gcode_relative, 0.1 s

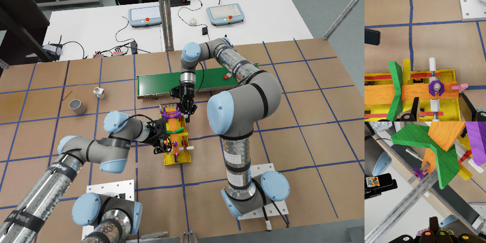R 337 -62 220, -95 11 -30, 14 -70 -70, 0. L 240 39 220, 2 -51 -86, -100 0 -2, 53. Camera -36 -11 1019, 42 -3 -91, -11 -99 -2

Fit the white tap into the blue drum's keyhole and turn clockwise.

T1 G91 G1 X0.0 Y0.0 Z0.0 A0.0 B0.0 C0.0 S0.0
T2 G91 G1 X-0.2 Y-0.3 Z-0.3 A0.0 B0.0 C0.0 S53.8
